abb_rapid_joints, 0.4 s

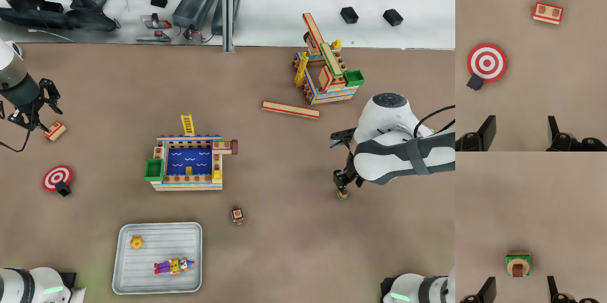R joints -16 6 37 -152 -5 143 10, 324 -391 59, -23 -9 -97, 29 -96 2, 57. L joints -24 -15 18 -142 6 127 -79, 439 497 242, -1 -1 -100, 94 -33 0, 58. Camera 11 -1 904, 45 0 -89, 2 -100 1
T_ROB_R: MoveAbsJ [-16.3,6.2,37.1,-152.0,-4.9,142.7,9.7], vmax, fine, tool0;
T_ROB_R: g_MoveTo 57.4;
T_ROB_L: MoveAbsJ [-23.6,-15.0,18.1,-142.1,5.8,127.1,-79.1], vmax, fine, tool0;
T_ROB_L: g_MoveTo 57.9;

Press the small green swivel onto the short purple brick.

T_ROB_R: MoveAbsJ [-15.4,13.6,34.7,-150.5,-10.0,145.7,14.4], vmax, fine, tool0;
T_ROB_R: g_MoveTo 58.1;
T_ROB_L: g_MoveTo 57.7;
